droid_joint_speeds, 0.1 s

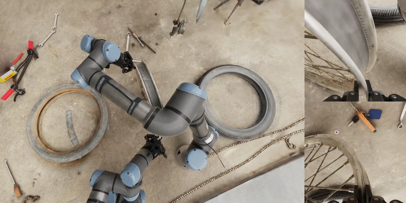R joints -55 -123 -55 -120 66 -24, 631 -118 276, -10 -58 -81, 91 -38 15, 14. L joints -122 -56 -151 -25 71 34, 182 -112 200, 33 -58 -75, -93 -34 -14, 14. Camera 163 -61 1051, 27 -10 -96, -35 -94 0

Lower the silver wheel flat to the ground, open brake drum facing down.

[0.00, 0.00, 0.04, -0.04, 0.00, 0.00, 1.00, 0.00, 0.03, 0.03, -0.07, 0.00, 0.00, 0.99]
